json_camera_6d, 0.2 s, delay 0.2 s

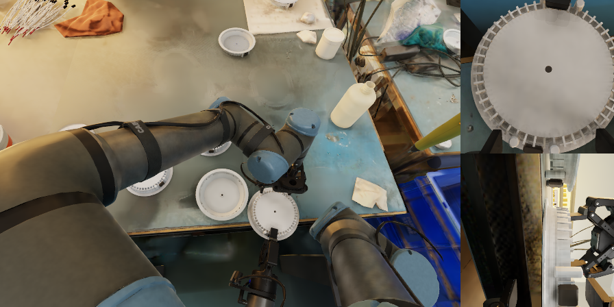R 129 248 688, 25 -83 50, 7 -50 -86, 68. L 148 128 727, -7 66 74, -100 -8 -2, 87. Camera 731, 5 -42 -91
{"right": {"position": [0.129, 0.248, 0.688], "rotation": [-0.966, -0.250, 0.063, 0.073, -0.502, -0.862], "gripper": 0.068}, "left": {"position": [0.148, 0.128, 0.727], "rotation": [-0.044, 0.744, -0.667, -0.997, -0.080, -0.023], "gripper": 0.087}}

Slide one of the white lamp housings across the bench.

{"right": {"position": [0.129, 0.248, 0.688], "rotation": [-0.966, -0.250, 0.063, 0.074, -0.503, -0.861], "gripper": 0.068}, "left": {"position": [0.148, 0.129, 0.720], "rotation": [-0.043, 0.743, -0.668, -0.997, -0.079, -0.023], "gripper": 0.087}}
